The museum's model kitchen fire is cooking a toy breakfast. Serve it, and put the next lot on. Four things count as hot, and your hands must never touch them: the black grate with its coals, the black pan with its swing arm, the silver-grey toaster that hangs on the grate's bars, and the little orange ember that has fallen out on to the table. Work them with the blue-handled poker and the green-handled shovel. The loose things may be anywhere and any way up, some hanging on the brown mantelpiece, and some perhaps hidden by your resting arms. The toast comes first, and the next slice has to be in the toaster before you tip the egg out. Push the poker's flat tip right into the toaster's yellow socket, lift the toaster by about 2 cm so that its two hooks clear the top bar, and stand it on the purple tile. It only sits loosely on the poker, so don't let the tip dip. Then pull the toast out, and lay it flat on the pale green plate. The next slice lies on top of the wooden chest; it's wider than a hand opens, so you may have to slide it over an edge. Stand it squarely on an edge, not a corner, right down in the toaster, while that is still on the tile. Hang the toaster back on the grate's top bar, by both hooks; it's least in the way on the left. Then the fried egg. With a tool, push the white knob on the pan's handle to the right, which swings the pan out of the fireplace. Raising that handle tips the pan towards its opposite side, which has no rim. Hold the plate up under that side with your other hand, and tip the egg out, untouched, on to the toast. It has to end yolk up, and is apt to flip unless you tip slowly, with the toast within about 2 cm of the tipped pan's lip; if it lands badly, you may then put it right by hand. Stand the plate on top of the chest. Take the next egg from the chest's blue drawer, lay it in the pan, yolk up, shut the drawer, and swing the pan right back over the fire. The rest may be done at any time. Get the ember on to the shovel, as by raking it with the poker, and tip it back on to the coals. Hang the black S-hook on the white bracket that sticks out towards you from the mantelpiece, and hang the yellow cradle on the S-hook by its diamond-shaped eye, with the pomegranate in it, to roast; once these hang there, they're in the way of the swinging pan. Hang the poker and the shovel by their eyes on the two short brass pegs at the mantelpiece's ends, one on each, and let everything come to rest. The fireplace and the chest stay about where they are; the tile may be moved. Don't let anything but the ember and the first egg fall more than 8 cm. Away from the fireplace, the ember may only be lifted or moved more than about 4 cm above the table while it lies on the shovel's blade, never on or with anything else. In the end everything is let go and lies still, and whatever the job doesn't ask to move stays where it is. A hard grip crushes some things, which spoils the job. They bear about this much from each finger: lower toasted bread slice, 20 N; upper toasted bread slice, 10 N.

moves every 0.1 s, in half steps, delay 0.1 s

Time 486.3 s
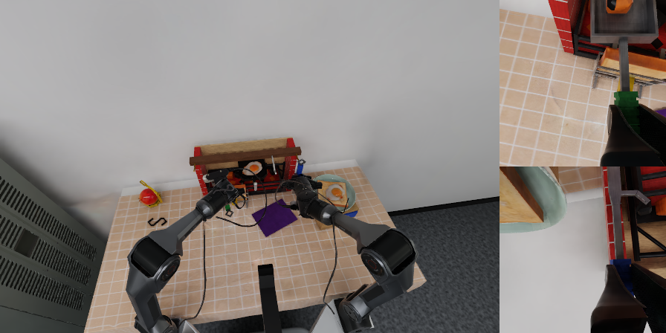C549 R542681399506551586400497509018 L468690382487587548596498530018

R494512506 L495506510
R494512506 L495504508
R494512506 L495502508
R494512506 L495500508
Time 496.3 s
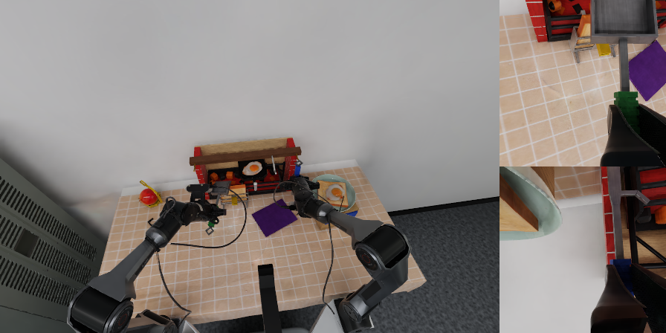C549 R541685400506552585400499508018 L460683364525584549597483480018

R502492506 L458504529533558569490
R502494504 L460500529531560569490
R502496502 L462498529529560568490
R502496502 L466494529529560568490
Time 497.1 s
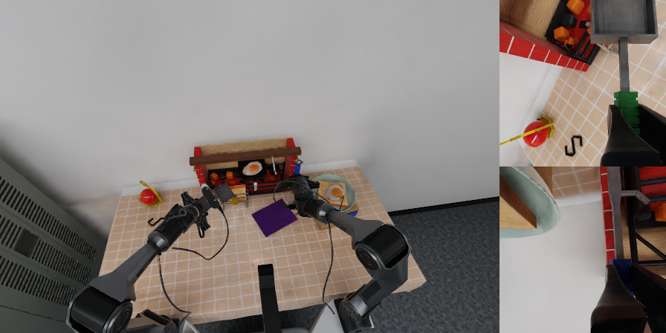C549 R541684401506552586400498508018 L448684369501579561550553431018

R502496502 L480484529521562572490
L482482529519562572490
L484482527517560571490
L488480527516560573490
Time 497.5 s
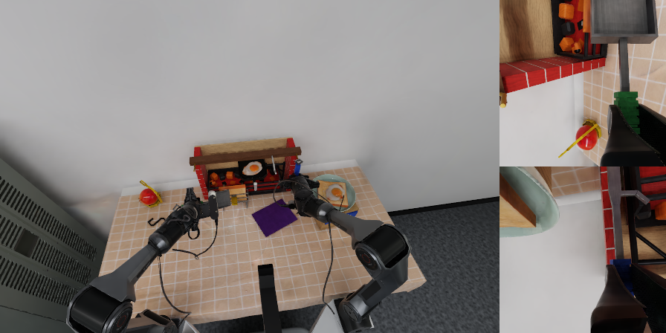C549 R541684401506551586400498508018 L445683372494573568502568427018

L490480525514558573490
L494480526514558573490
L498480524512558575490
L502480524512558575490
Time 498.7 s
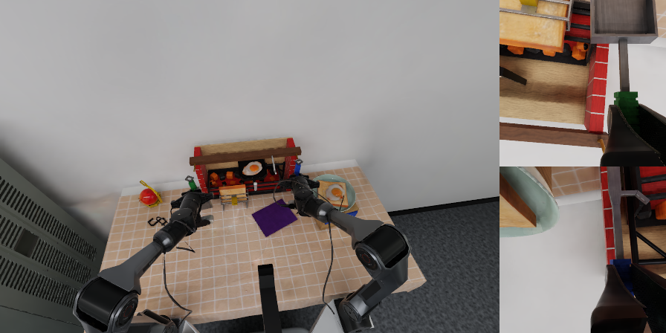C549 R541684401506551586400498508018 L444678384491553584401507485018

L501512564503510512490
L499508544504504506490
L498504526
L501500514
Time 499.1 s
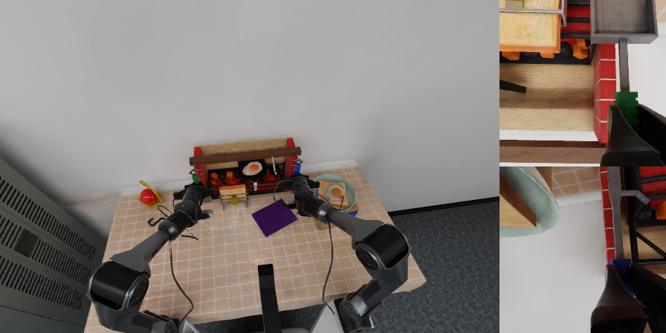C549 R541684401506551586400498508018 L444681392492552585400501490018

L499498512
L499498512
L499498510
L499498510
L499500510
L499500510
L499498510
L499500510
L499500510
L499500510
R499504510 L499504514
R499506518 L497510518
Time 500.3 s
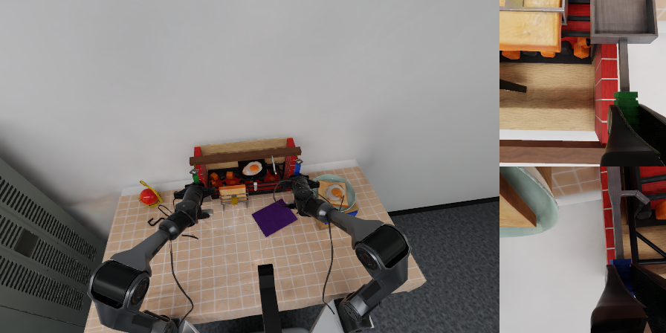C549 R541683401506551586400498508018 L444681392493551586400501491018

R498508524 L497508514
R496510522 L497504510
R492510519 L499500508
R491508517 L500498506
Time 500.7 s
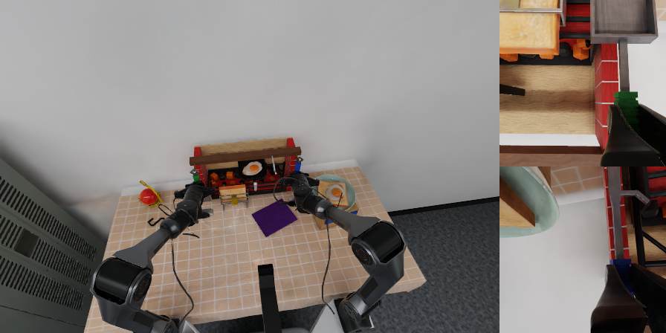C549 R542684405507551586401498510018 L444682394492551586400501491018

R491508517 L500500506
R491508517 L500500506
R493506513 L500500506
R493504510 L500500506
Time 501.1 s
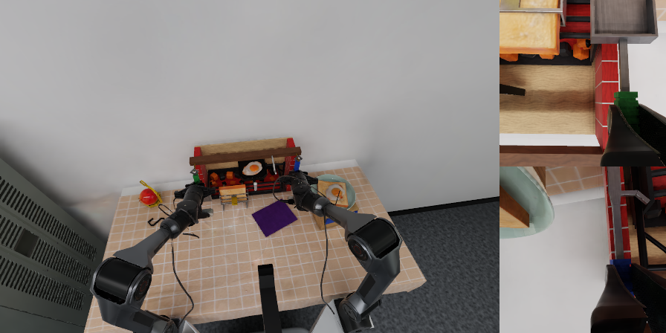C549 R541686407507551585400498510018 L444682394492551586400501491018

R494502504 L500500506
R492502501 L500500506
R492502501 L498498506
R492502501 L498498504
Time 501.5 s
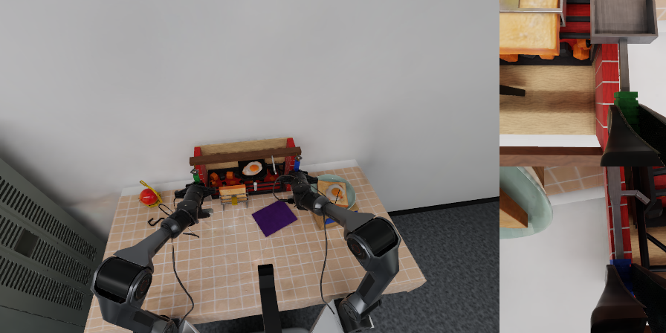C549 R541686408507551585400498510018 L444682394492551586400500491018

R492502501
R492502501
R492502501
R494500502
R496500500
hold
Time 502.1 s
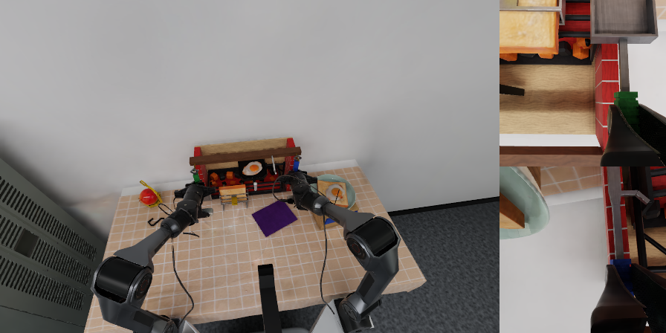C549 R541686408506551586400498508018 L444682394492551586400500491018

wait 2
L500502496
L499502492
L499502492
L499504492
L499502492
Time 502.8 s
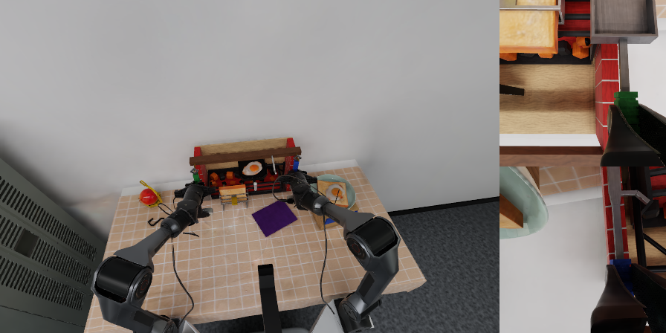C549 R540686408506551586400498508018 L444682394492550586400500491018

L501502492
L501502492
L499502492
L499502492
L501502492
L500502494
L498500494
L498500494
L500500494
L500500494
L499500490
L499500486
L499500486
L499500488
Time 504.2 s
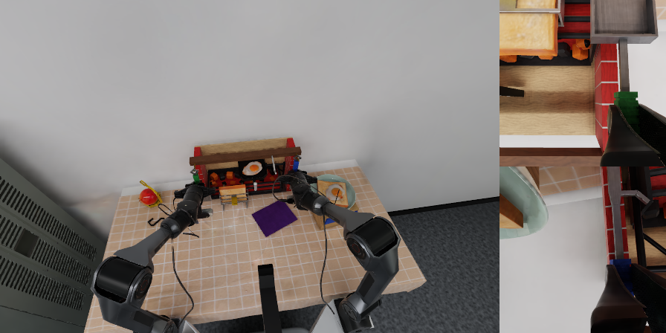C549 R540686408506551586400498508018 L444682394492551586400500491018

L499498490
L501498492
L501496492
L501496492
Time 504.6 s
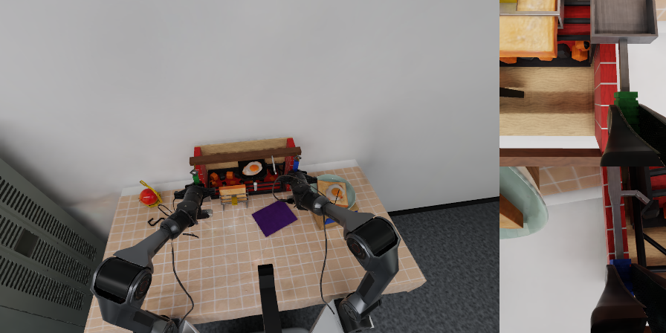C549 R540686408506551586400498508018 L444683394492551586400500491018

L501496492
L501496492
L501496492
L500498494
L498500496
hold
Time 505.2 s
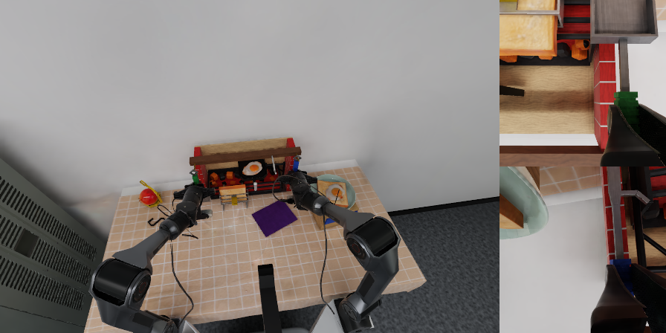C549 R540686408506551586400498508018 L443682393492551586400500491018

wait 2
R500504502 L499502508
R500508502 L499506518
R502506502 L500506524
R502508502 L502508528
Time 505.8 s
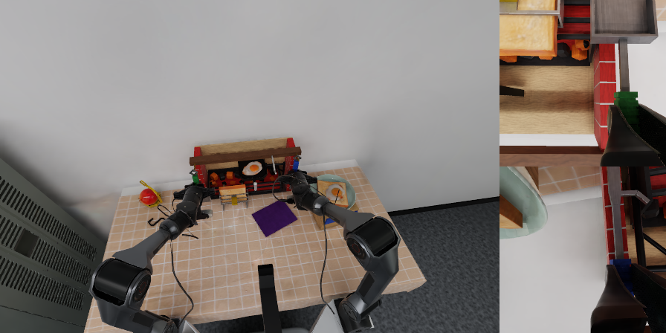C549 R540686408506551586400498508018 L443682393492551586400500491018

R502506502 L500508528
R502506500 L500508526
R502506500 L500508526
R502508502 L500508526
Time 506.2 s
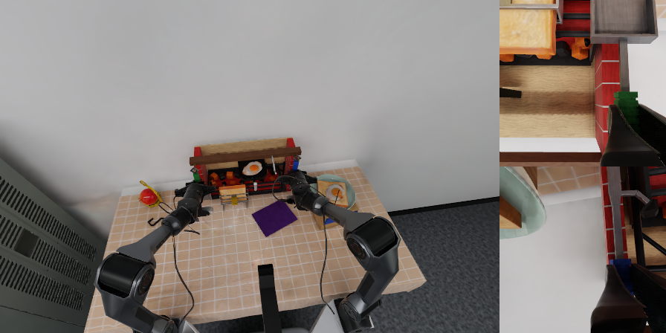C549 R540686408505551586400498508018 L443683397492551586400500491018

R502508502 L498508522
R502506500 L499506516
R502506500 L499504510
R502508502 L499502508
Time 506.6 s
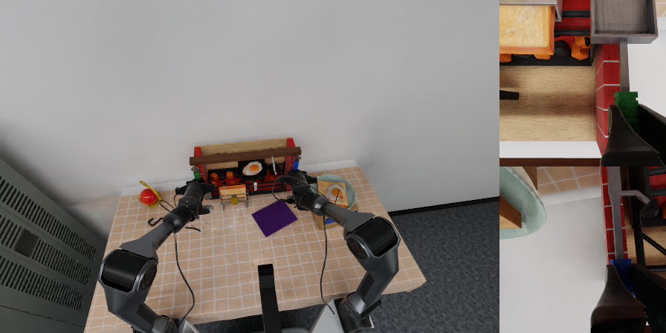C549 R540686408505551586400498508018 L443684399492551586400500491018

R502508502 L499504508
R504506500 L499504508
R502506500 L501502508
R502508502 L499502508
R504506502 L499504508
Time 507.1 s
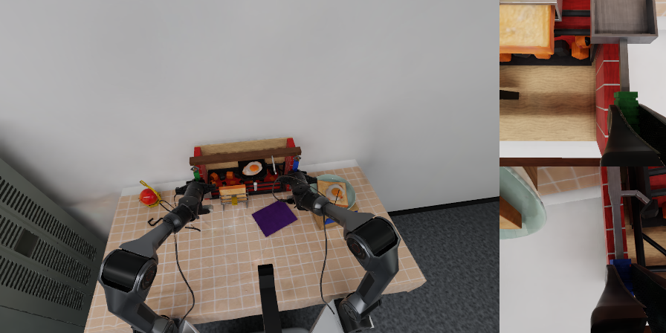C549 R540686408505551586400498508018 L443684399492550586400500491018

R502506502 L499504508
R502506502 L499504508
R502506502 L499504508
R502506502 L499504508
R502506502 L499504508
R502506502 L499504508
R502504500 L502502506
R502502500 L500502502
L500500500
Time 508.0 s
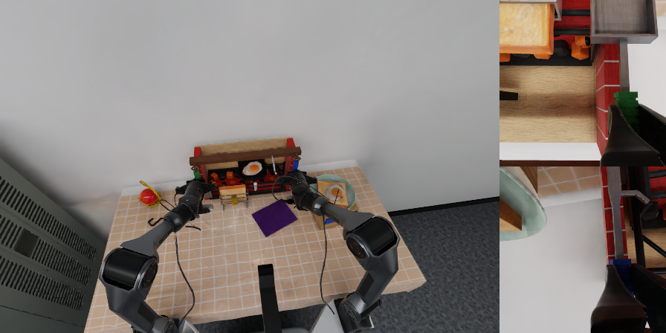C549 R540687408506551586400498508018 L443684400492551586400500491018

hold
hold
R502502500500500498525 L502506506
R502502500500500498525 L503510512
R502502500500500498520 L501510510
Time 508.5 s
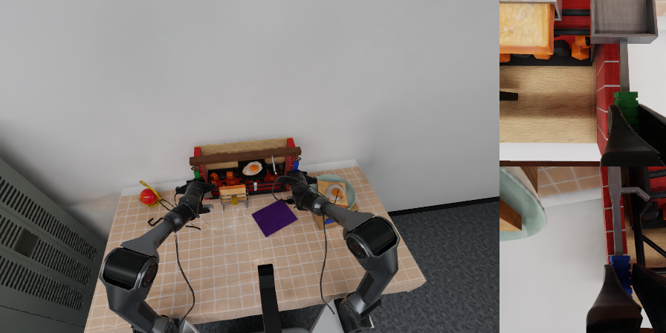C549 R540686408506551586400498508031 L443684400492551586400500491018

L502506506
R502490478
R501478456
R503466434498502502500
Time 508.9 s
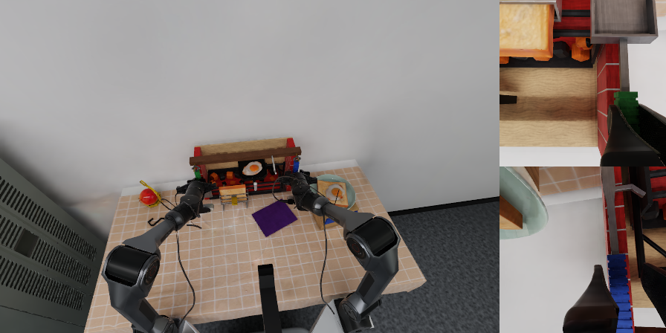C549 R540686407506551586400499507042 L444685401492551586400500491018

R502460424
R512468419490514523500
R523478415483526543500
R528488424477536562500
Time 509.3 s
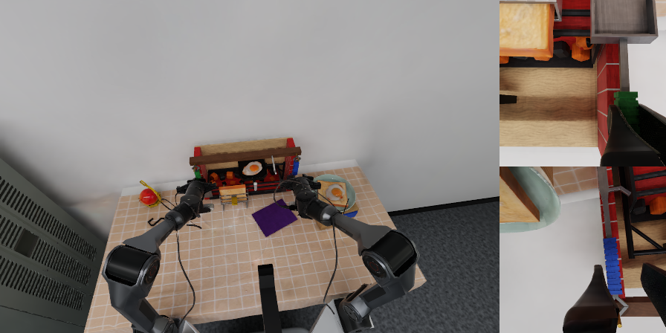C549 R541679396505552585401493511042 L444685401492551586400500491018

R525496432475540570500
R518498443474540574500
R516496451476540576500
R510488455480540579500
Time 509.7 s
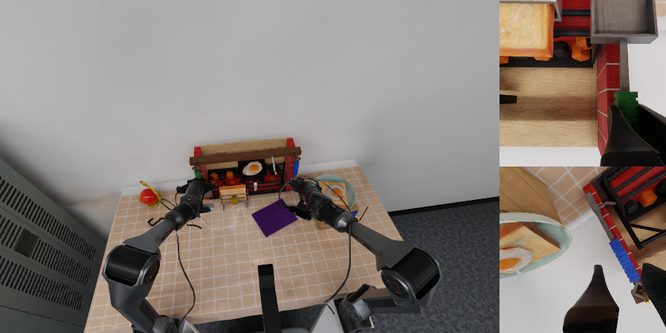C549 R545678385501564577415460534042 L444685401492551586400500491018

R505480458482540581500
R503470460486538583500
R501464462487538585500
R501458464489536585500
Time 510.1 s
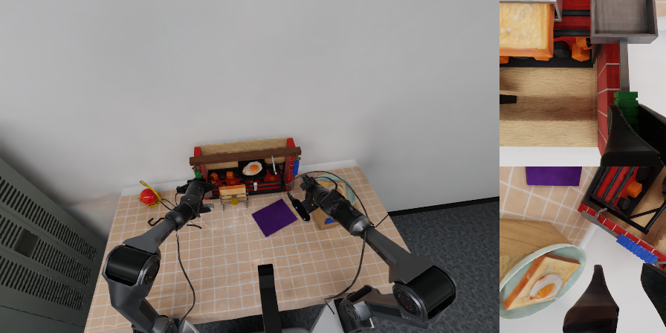C549 R547675379490570571449435556042 L444685401492551586400500491018

R501454464489536585500
R503454464490536583500
R505456462490536583500
R507468460486536583500
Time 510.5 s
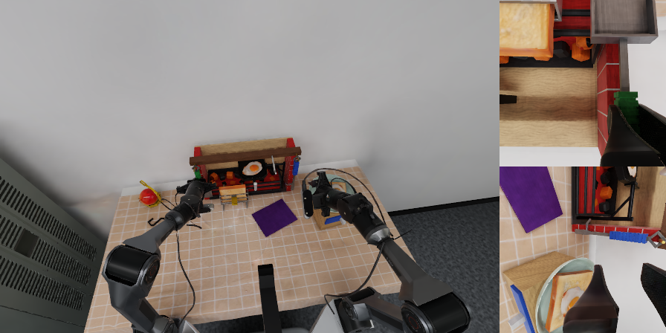C549 R548668373475566571495426567042 L444685401492551586400500491018

R507476458484534583500
R503488460479532585500
R501496462477530585500
R499502466477530585500
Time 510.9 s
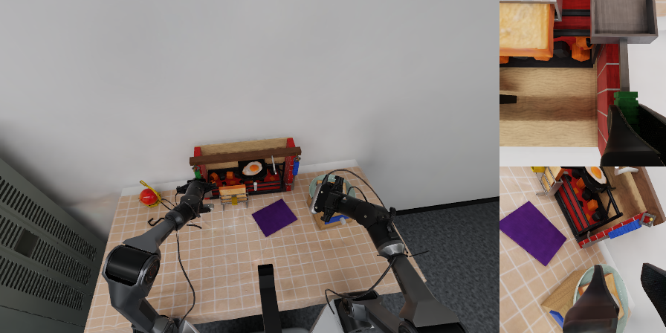C549 R550665367462559571540441570042 L444685401492551586400500491018

R496504470479528585500
R498500478482528583500
R501496484486528583500
R503490490492524572500
